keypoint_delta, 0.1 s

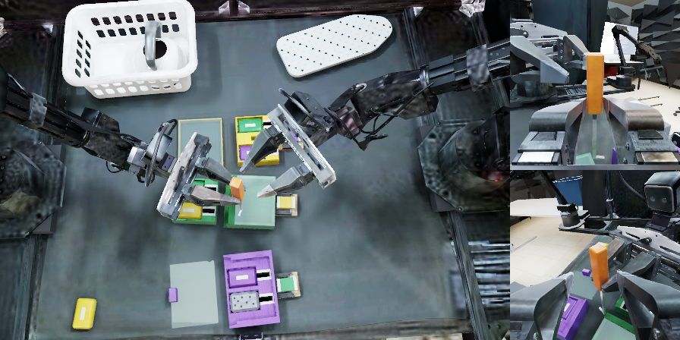R 0 620 212, -82 20 -54, -52 16 84, 45. L -30 657 199, 93 -10 -37, -37 -4 -93, 16. Camera 831, 0 94 34, 100 0 0

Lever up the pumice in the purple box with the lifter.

R492471510531552491514538492 L518511530463505453462504417
